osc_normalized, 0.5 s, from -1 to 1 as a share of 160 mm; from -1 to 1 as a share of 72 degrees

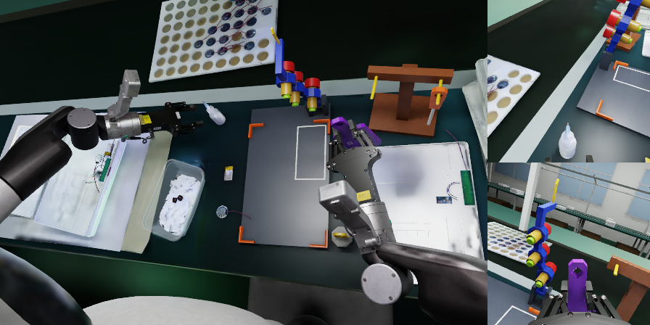R 397 -143 182, 96 27 6, 24 -93 29, 22. L 496 236 76, 39 -68 -62, -87 -49 0, 46. Camera 145 -199 773, 29 36 -89, 11 -93 -34

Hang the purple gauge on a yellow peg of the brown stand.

[0.132, -0.261, -0.013, 0.206, 0.024, -0.320, 1.00, 0.000, 0.000, 0.000, 0.000, 0.000, 0.000, -0.33]
